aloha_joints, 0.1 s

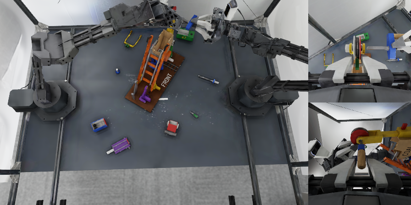R joints -53 -29 55 -56 -42 139, 193 -162 312, 30 95 -2, -1 -1 -100, 20. L joints 13 25 -41 32 77 -46, 217 -63 326, 56 -34 -75, -53 -85 -1, 16. Camera -319 -13 968, 30 1 -95, -2 -100 -1
[0.227, 0.435, -0.714, 0.554, 1.342, -0.799, 0.26, -0.924, -0.504, 0.964, -0.985, -0.733, 2.418, 0.32]

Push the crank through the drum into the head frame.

[0.224, 0.434, -0.707, 0.562, 1.342, -0.799, 0.00, -0.924, -0.504, 0.964, -0.985, -0.733, 2.418, 0.00]
